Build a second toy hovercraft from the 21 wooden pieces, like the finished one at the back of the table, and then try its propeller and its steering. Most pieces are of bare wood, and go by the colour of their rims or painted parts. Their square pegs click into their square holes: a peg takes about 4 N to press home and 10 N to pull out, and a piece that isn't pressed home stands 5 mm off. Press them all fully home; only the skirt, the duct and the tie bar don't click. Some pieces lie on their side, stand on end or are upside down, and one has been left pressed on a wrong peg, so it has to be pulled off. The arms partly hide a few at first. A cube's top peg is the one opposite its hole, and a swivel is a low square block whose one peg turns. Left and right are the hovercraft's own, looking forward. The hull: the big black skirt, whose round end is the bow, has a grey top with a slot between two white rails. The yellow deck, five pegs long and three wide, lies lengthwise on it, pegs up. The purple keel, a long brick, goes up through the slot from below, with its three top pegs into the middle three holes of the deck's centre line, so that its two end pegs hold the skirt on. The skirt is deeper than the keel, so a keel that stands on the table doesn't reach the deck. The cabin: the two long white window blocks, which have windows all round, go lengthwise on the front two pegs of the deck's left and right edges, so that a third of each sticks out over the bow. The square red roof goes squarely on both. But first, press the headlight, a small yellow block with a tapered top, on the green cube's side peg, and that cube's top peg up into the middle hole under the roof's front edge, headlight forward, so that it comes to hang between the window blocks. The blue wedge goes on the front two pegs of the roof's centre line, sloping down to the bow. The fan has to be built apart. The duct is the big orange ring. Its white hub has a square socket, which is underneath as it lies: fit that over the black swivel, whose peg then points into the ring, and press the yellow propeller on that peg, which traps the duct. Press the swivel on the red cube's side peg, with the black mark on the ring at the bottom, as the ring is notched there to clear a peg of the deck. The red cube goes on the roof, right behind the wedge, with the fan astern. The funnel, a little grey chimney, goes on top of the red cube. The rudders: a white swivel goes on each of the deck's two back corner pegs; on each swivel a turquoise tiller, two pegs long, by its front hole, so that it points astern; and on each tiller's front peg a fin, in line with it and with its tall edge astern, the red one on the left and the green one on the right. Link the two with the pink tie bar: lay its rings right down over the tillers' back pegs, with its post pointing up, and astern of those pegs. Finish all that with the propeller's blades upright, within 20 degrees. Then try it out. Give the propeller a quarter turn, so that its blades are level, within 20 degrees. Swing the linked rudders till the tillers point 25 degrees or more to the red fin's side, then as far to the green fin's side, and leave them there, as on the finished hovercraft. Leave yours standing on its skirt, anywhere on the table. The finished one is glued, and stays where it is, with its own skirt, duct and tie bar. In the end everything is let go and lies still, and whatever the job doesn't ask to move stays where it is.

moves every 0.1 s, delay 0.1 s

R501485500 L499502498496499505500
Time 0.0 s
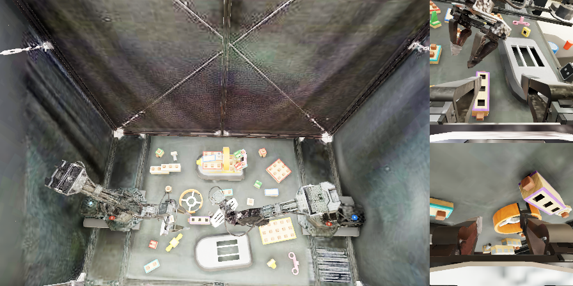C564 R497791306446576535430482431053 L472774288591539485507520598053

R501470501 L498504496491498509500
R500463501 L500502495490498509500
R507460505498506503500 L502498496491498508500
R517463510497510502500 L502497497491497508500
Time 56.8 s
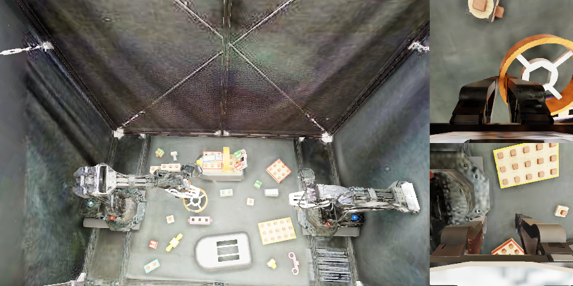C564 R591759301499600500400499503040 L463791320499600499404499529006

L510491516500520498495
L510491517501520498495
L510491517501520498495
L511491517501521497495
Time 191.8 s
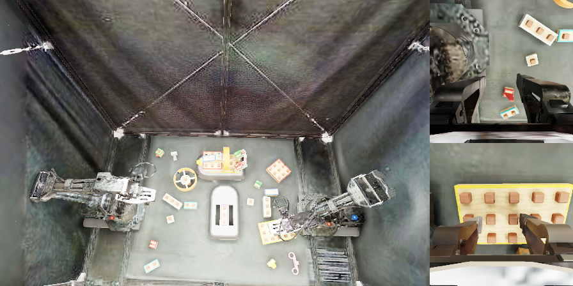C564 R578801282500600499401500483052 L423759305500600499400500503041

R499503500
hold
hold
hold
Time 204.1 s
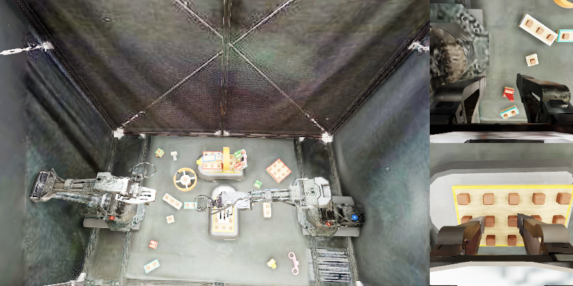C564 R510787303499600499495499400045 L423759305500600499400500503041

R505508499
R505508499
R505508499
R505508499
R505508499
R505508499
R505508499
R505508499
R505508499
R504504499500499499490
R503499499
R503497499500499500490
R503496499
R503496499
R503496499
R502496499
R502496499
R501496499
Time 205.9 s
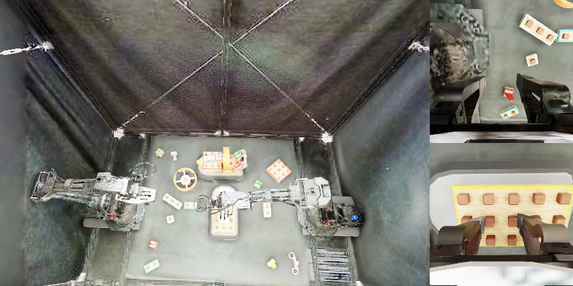C564 R511787303500600499496499400045 L423759305500600499400500503041

R501497499
R501498499
hold
hold
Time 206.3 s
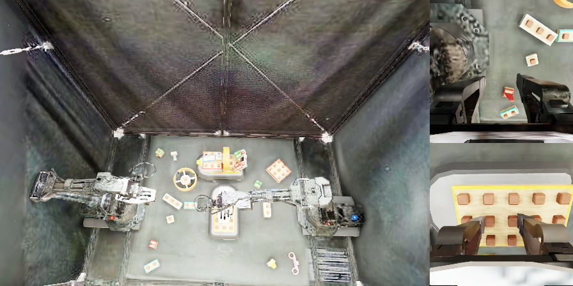C564 R511786303499600499496499400045 L423759305500600499400500503041

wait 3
R501500499
R501500499
hold
R501500500
hold
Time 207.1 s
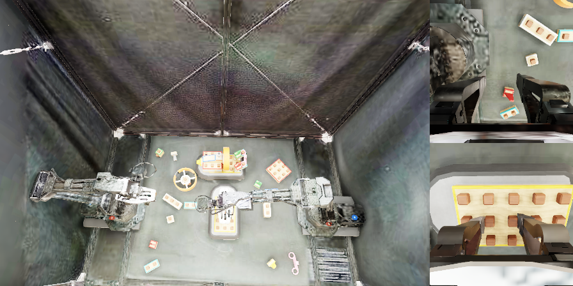C564 R511786303500600499496499400045 L423759305500600499400500503041

hold
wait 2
R499501499
R499502499
R500504499
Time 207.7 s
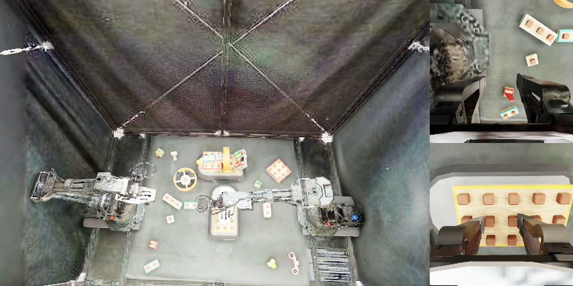C564 R511786303499600499496499400045 L423759305500600499400500503041

R500505500
R501507501
R501507501500501499490
R501506501
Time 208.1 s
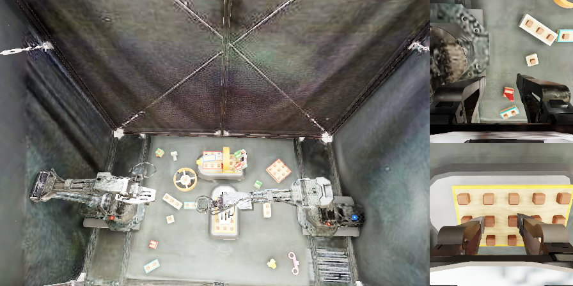C564 R511787303499600500497499400045 L423759305500600499400500503041

R501506501
R501505501
R501506501
R501505501
R501504501
R501504501
R501504501
R501504501
R501505501500500498490
R501506500
R501506501
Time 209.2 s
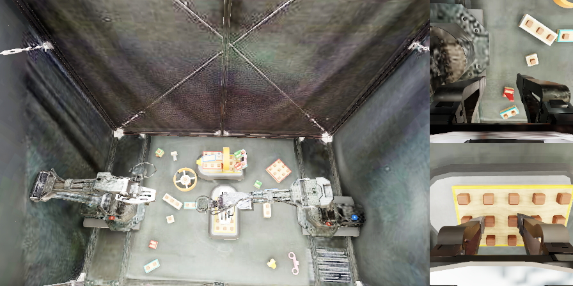C564 R511787303499600500496500400045 L423759305500600499400500503041

R501506500
R501506500
R502506501
R501506500
R502506501
R502506501
R502506501
R502506500
R501506500500498498490
R501506500500497498490
R501506501500500498490
R502507499499504498490
R502505500500502499490
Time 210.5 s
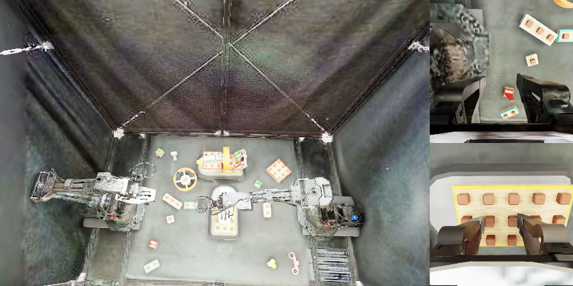C564 R511787303499600500495500400045 L423759305500600499400500503041

R502506501500499499490
R502506500
R503507501
R502507500
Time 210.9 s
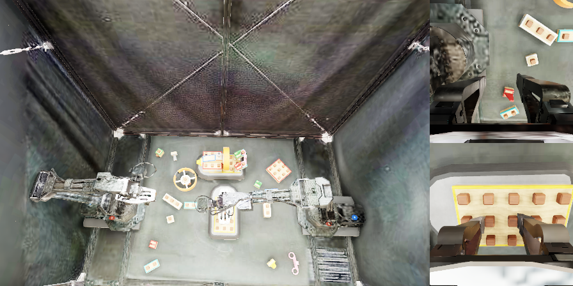C564 R511787303499600500495500400045 L423759305500600499400500503041

R502506501
R502507500
R502506500
R502506500
R503507500
R502502500
R500498500500499501490
R500497500
R500495500
R500495501
R500495500
R500495500
R500496500
R500495500
R500495500
R500496501
R500496501
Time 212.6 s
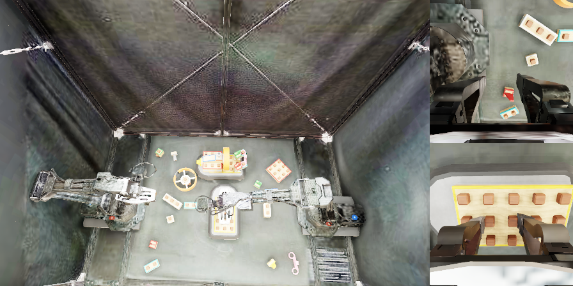C564 R511787303500600500496500400045 L423759305500600499400500503041

R500496500
R499497500
R500498501
hold
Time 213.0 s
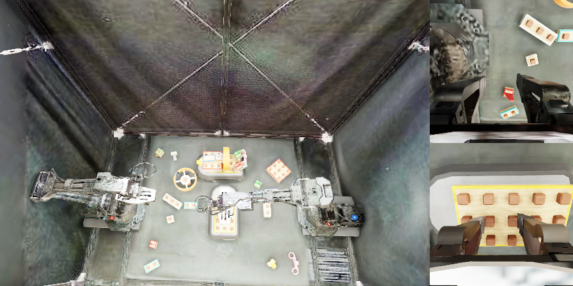C564 R511786303499600499496499400045 L423759305500600499400500503041

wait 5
R500500502
hold
R500500502500500499490
hold
hold
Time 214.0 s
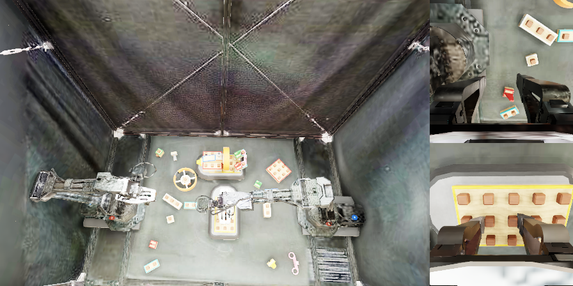C564 R512786303500600499496499400045 L423759305500600499400500503041

hold
hold
hold
hold
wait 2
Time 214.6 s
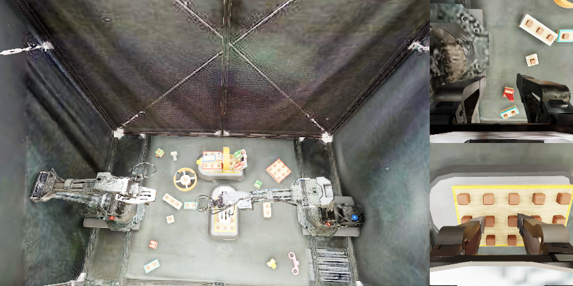C564 R511786303499600499496499400045 L423759305500600499400500503041

hold
hold
hold
hold
hold
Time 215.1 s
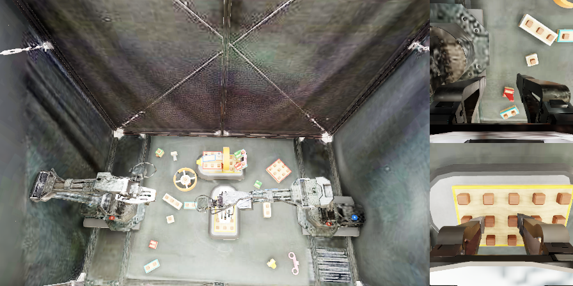C564 R511786303500600499496499400045 L423759305500600499400500503041

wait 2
R500501500
R500502499
R500504500
R500505500
R502506500500500498490
R502506500
